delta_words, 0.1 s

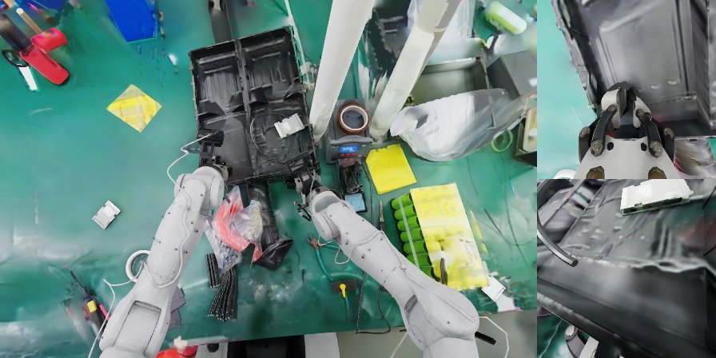R 75 931 290, -41 45 79, 89 0 46, 89. L -147 904 277, 5 85 53, 100 0 -9, 0. Camera 972, 0 97 25, 100 0 0

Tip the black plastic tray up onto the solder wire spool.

R right 1 down 4 near 2 tipaway 0 open 1 L tipaway 0
